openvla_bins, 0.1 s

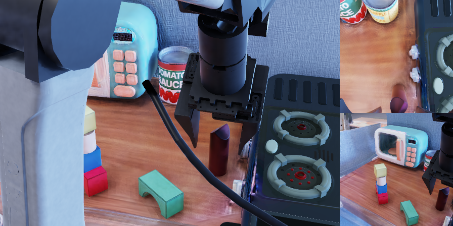R 65 42 726, 8 58 81, 97 14 -20, 59. Camera 499, 0 -83 -55

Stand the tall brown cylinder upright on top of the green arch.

128 128 129 128 128 128 204
